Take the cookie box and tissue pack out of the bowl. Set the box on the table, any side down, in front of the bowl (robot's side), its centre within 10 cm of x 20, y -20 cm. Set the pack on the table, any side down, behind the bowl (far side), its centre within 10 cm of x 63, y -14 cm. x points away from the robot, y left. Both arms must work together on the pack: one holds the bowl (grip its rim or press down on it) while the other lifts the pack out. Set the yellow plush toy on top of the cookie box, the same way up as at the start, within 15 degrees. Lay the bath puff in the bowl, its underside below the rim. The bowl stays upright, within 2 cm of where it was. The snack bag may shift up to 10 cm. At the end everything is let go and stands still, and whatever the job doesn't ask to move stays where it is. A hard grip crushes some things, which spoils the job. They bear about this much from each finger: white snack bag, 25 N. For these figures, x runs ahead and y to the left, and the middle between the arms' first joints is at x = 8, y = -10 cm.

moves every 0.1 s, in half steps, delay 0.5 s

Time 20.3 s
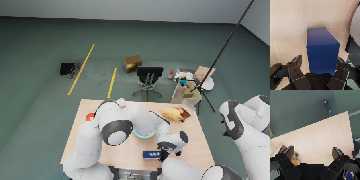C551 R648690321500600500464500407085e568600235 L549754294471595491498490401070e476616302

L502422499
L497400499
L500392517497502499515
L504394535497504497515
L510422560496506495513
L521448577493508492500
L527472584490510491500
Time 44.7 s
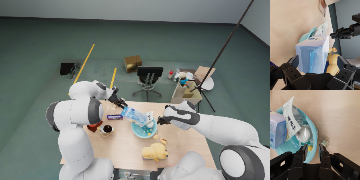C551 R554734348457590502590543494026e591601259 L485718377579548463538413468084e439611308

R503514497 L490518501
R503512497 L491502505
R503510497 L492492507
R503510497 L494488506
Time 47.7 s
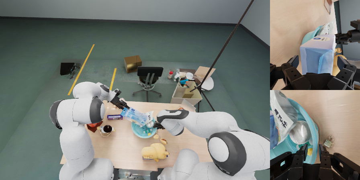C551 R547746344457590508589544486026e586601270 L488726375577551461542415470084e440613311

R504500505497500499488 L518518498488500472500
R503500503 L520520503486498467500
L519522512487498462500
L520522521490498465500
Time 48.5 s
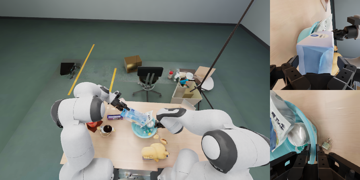C551 R549746346459591506590542487012e582600272 L489727371579543457536410476084e439615314

L536510511503496484500
Re490498501 L534508511504496486500
Re490498501 L532508512504496486500
L529508511502496487500
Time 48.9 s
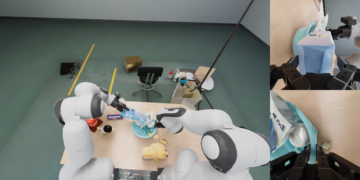C551 R549746346459591506590542487012e581600272 L490729371583531454526405482084e437620319

R496500499 L527510512502496489500
R496500499 L526510512502496489500
R496500499 L526510512502496489500
R496500499 L522510509502496489500
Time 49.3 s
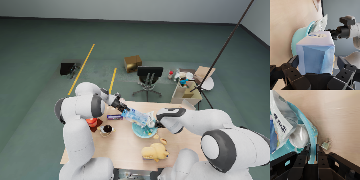C551 R549747346459591506590542486012e581600272 L492729371584530454525405482084e437621320

R496500499 L522508509503498490500
R494498500 L519506506502498493500
R494498500 L517504505502500493500
R494498500 L511502502
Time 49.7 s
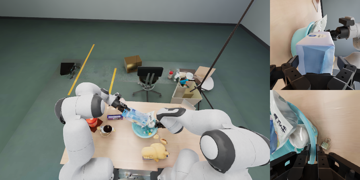C551 R549747346459591507590542485012e581600272 L492729371584529455524405482084e437621320

R494498500 L507502502
R494498500
R494498500
R494498500 L497496499
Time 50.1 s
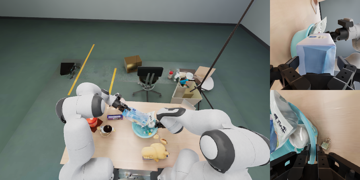C551 R549747346459591507590541485012e580600272 L494730372586527456521404481084e437623322

R494498500 L497496499
R494498500 L497498499
R494498500 L497498499
R494498500 L494498502503500508500
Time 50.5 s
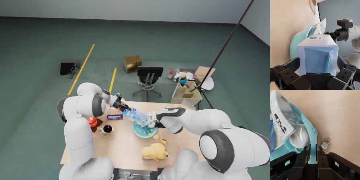C551 R549747346459591507590541485012e580600272 L495731372586526456519404481084e437624322

R494498500 L491498505506500511500
R494498500 L488498508510502516500
R496500499 L486500509512502521500
R496500499 L485500505512502523500
L484502502511504524500
L482506496507504521500
L481512494504504518500
L480512492502502516500
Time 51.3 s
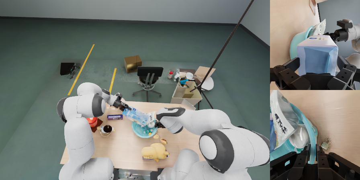C551 R549747346459591507590541485012e580600272 L495730374586527457520404479084e438623322

L480512492502502516500
L482512491502502516500
L482512491501502515500
L484510491501502515500
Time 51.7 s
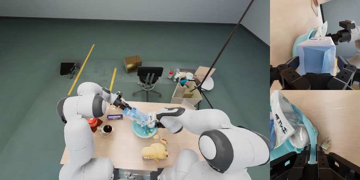C551 R549747346459591506590541486012e580600272 L496730375585532457523406475084e439622321

L483510489501502515500
L486508490501502515500
L488502491501500510500
L493498492
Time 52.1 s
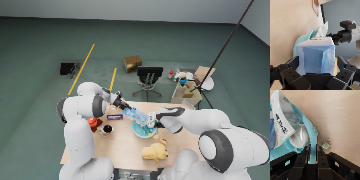C551 R549747346459591506590542486012e579600272 L495730376585532458523406475084e439622321

L496498495
L495498498
hold
hold
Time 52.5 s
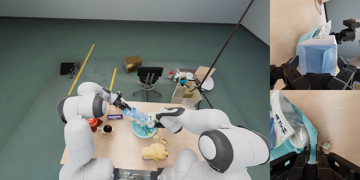C551 R548747346459591506590542486012e579600272 L494731375582537457528408474084e439621320

hold
hold
hold
hold
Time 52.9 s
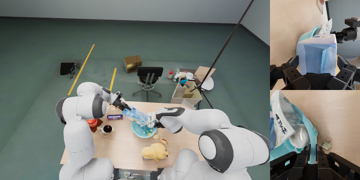C551 R548747346459591506590542486012e579600272 L493731374582538457530408474084e439620319

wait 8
L499502504495500493500
L498504505491498486500
L497504503484498478500
L501508504481498471500
L507510508483498470500
L515510512485498469500
L521506512491496474500
L523502511494496477500
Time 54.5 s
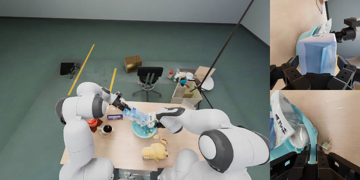C551 R549747346459591506590542486012e580600272 L492730373583535456527407476084e438621320

L526500508498496482500
L528500507502496487500
L524500507502496489500
L520500508503496490500
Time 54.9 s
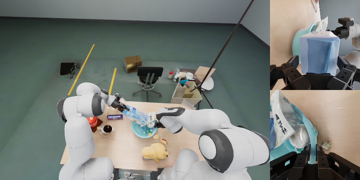C551 R549747346459591506590542486012e580600272 L492732372585523453518403485084e436626324

L516500509503496490500
L514502510503496490500
L514502510503496490500
L514502510503496490500
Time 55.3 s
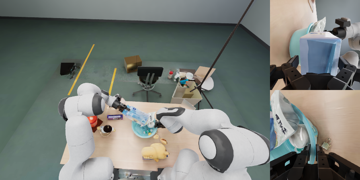C551 R549747346459591506590542486012e580600272 L493732372586519453515402487084e435628326

L512502509502496493500
L506502506501498496500
L504500505
L501498502
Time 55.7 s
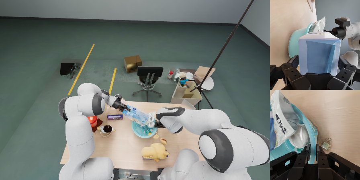C551 R549747346459591506590542486012e580600272 L494732372586519452514402487084e436628326

hold
hold
hold
hold
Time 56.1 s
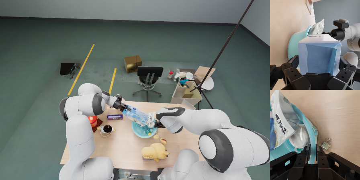C551 R549747346459591506590542486012e580600272 L495732373587517454511402486084e436629327

L505498496
L508496493
L508496493500500500460
L506498494500500500460
L504498494500498500460
L504502492500500500460
L504502492500500500460
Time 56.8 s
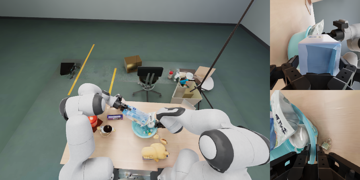C551 R549747346459591506590542486012e580600272 L496732373587516454511402486084e435629327

L506502492500500500460
L506502492500500500460
L506502492500500500460
L506502492
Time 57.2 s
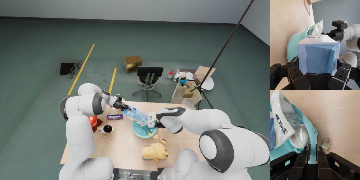C551 R549747346459591507590542486012e580600272 L496732373587516454510402486071e435629327

L506502492
L504502494
L504502494
L504490494
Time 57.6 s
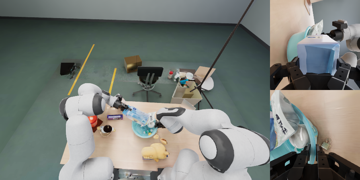C551 R549747346459591507590542486012e580600272 L496732373588516454510402486070e435629327

L506478494
L504464494
L504452494
L506434492
L504422492
L500414494
L494410496496498506490
L484402502496498506490
L475392507496498506490
L472410506496496506490
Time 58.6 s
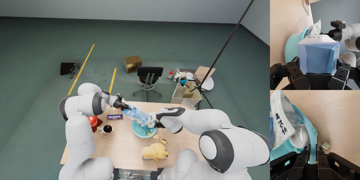C551 R549747346459591506590542486012e580600272 L497728373587515454509402484070e436627325

L472418516498496511490
L473424524500494519490
L476432534507494532490
Re489498500 L480438545513494542490
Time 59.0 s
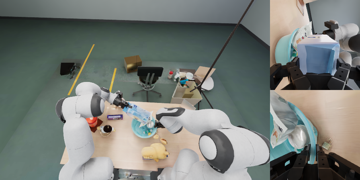C551 R548746346459591506590542487012e580600272 L497717373587515453508402484070e436622321

R502500499501500502520e489498500 L483448555519494553490
R502500499501500502520 L488454555521496558490
R502500499500500500520 L492460556521496560490
R501502497500498500511 L492462556521496560490
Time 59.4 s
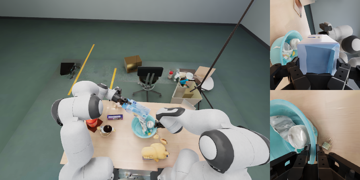C551 R548746346459591506590542487012e580600272 L495708377587519455513402482070e437617315

R508484497 L495468553523496560490
R518466496 L497472552523494560490
R528448494 L502476548523494560490
R532434493 L507478544522492558490
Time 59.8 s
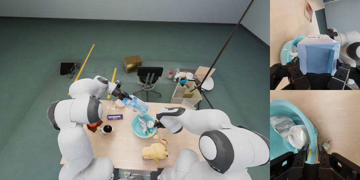C551 R549746346458591507589542486031e580600272 L496702385582543461534410473070e440612309

R540426492501504504500 L514480540524492557490
R547422490502504506500 L519482536526490556490
R558426490 L521482529524490551490
R566432489 L521482524523490547490
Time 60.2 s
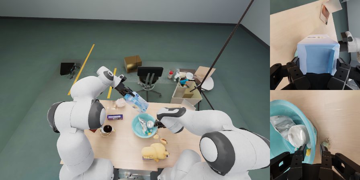C551 R551744346460592505591540488031e581600267 L498700392567567469557426464070e444608303

R569438493 L517484519521490541490
R573440496 L516486520521490541490
R573440498 L516486520523490541490
R570444499496502495500 L516484520522490539490
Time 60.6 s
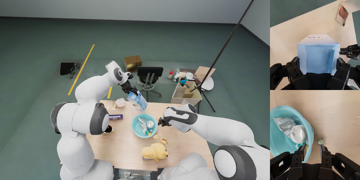C551 R559733346458591506590542487031e587600255 L504701396548585478574447457070e449607300

R572444500496502495500 L522486522525490542490
R576444499495502493500 L528488524527488546490
R556460497497502492500 L519484525523490534490
R552466497497502492500 L523492528525490534490
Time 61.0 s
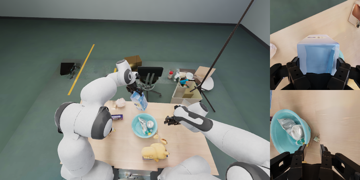C551 R570724345456589507589545488031e590602243 L510702397531594486582466454070e453606298

R547472496496502495500 L521502535527490539490
R540478494496500495500 L522526539521490531490
R536484494496500495500 L530542538517490519490
R530490494496500495500 L525548540512492509490
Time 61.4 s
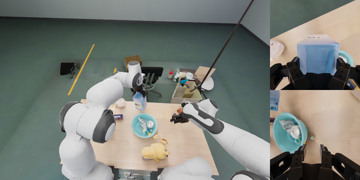C551 R580716346456589507589545487031e590603237 L515704396512599495588487453070e456606297

R523496492496500495500 L509534543511492507490
R516500492498498494500 L501524544510492505490
R514502493498498494500 L498512543512492504490
R512504492 L497506539512492504490
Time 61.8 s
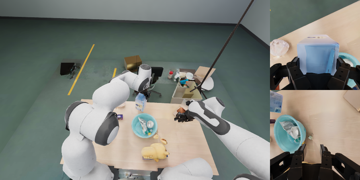C551 R585711346456590508589544487031e590604236 L520708395498600502589502454070e460607297

R512504492 L496504537513494506490
R512504492 L497502535513494506490
R508502493 L497496533512494504490
R503500497 L497496533512494504490
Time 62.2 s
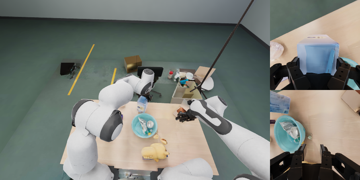C551 R586710346456590508589544486031e590604235 L523716395498600501589503454069e463610301

L495498534512492504490
R496500501 L494500532512492504490
R494500502 L496500531512494504490
R494502502 L494496530510494505490
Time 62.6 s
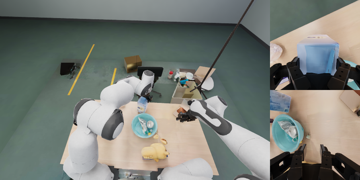C551 R588711345458590507590543488031e590604235 L523719396497600501589503454069e463611302

L494492530510494505490
L492486530512494504490
L492484530512494504490
L492482530512494504490
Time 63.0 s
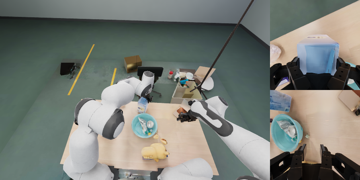C551 R588711345458591507590542487031e590604234 L524721396498600502589503454069e464612303

L492484530512494504490
L492484526510494505490
L496486518506496504490
L500490511
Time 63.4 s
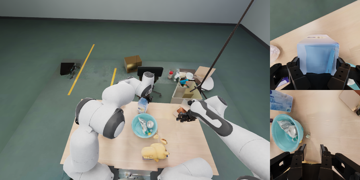C551 R588711345458591506590542487031e591604234 L524723396498600501589503454069e464612304

L501494504
hold
L497502497
L497502497
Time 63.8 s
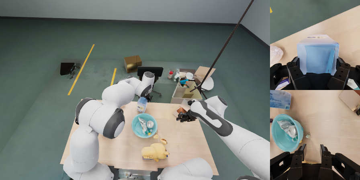C551 R588711345458591506590542487031e591604234 L523721399496600506590507457069e464612304

L497502497
hold
hold
hold
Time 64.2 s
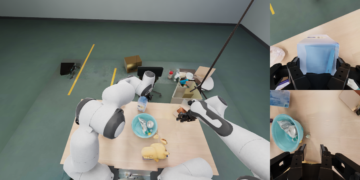C551 R588711345458591506590542487031e591604234 L523720400495600507590507457069e464612304

hold
L503510501
L504516501
L505522502499500498490
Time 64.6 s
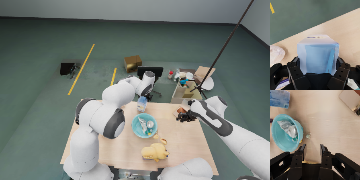C551 R588711345458591506590542487031e591604234 L523720399495600506590508457069e465612304

L505526502
L506526504
L508520506
L506518506
L506518506
L506514506
L506512506
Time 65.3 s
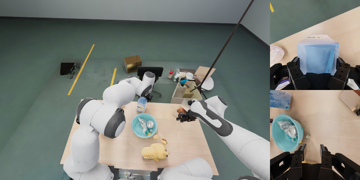C551 R588711345458591507590542487031e591604234 L523723399494600505590508457069e465613305

L504508505501500497515
L504506505501500497515
L504506505501500497515
L504506505501500497509
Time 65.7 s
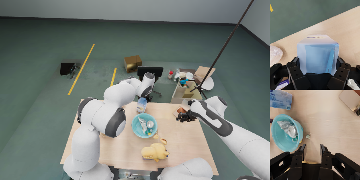C551 R588711345458591507590542487031e591604234 L523725399494600505590507457070e465614306

L504506505
L503508503
L503506501
hold
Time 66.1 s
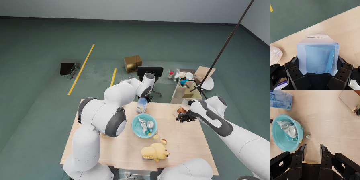C551 R588711345458591507590542487031e591604234 L523725399494600505590507457085e466614306

hold
hold
hold
hold
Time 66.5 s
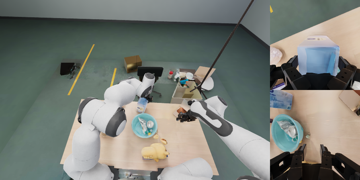C551 R588711345458591507590542487031e591604234 L524726400495600505590507457085e466614306

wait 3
L499482498
L499464498
L499446496
L497432492
L495414487
L494402483
L478396486495508498500
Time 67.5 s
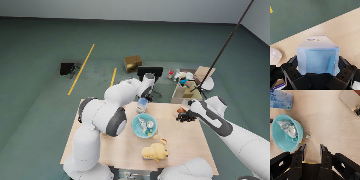C551 R588711345458591507590542487031e591604234 L524726400495600506590507457085e466614306

L463398490492516494500
L436428499487528492500
L414458509482536491500
L419484510482532491500
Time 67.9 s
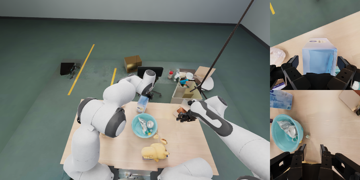C551 R588711345458591507590542487031e591604234 L524716402495600507590508458085e465613304

L419496511482534491500
L421500511481538490500
L439498507484534491500
L435502514483536489500
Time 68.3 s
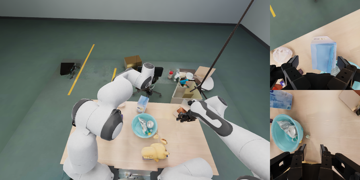C551 R588711345458591506590542487031e591604234 L518704404497600504586504449085e461610302

L433508519481540490500
L447510517483534489500
L444524522483536489500
L443536524481538488500
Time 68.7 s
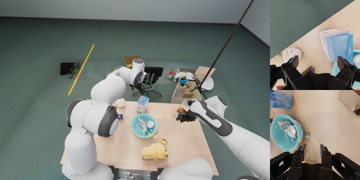C551 R588711345458591506590542487031e591604235 L505704407501600497576497435085e457610303

L458532519483534489500
L457542523483534487500
L456550526483538487500
L465544521483534489500
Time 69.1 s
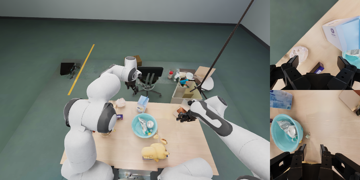C551 R588711345458591506590542487031e591604235 L495705410502600491566492425085e454611306

L460550525483534487500
L456552526483538487500
L462544524485534486500
L456548526485536486500
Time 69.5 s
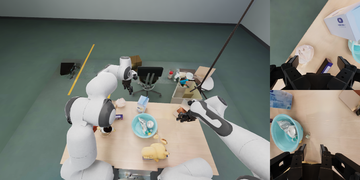C551 R588711345458591506590542487031e591604235 L485712413503598482550483415085e452616314

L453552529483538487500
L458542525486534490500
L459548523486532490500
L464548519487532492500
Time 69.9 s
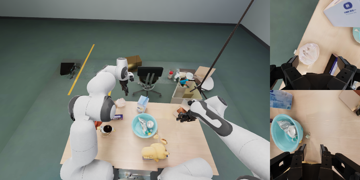C551 R588711345458591506590542487031e591604235 L479720416504597475536476410085e451622320

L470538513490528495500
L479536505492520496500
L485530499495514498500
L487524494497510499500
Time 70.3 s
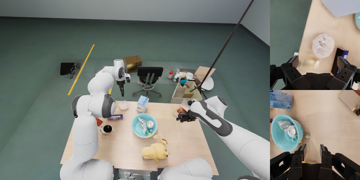C551 R588711345458591506590542487031e591604235 L472729420505594467519467408085e449631328

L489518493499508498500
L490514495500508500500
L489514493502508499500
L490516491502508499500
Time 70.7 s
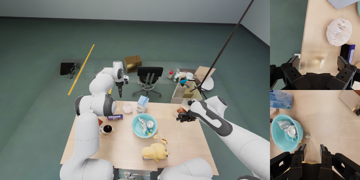C551 R588711345458591506590542487031e591604235 L469736421504593463510463408085e448637332

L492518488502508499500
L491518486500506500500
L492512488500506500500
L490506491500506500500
